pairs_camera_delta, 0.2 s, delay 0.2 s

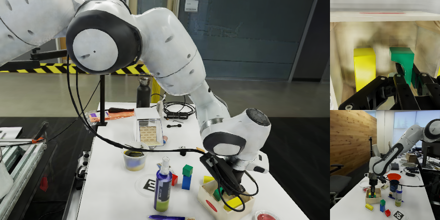R 202 282 803, -12 78 62, -50 -58 64, 17. Camera 607, 9 -91 -41

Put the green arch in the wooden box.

position x=+9 y=+6 z=+3 rotation rx=+0.8 ry=-0.7 rz=-1.9 grip=-17
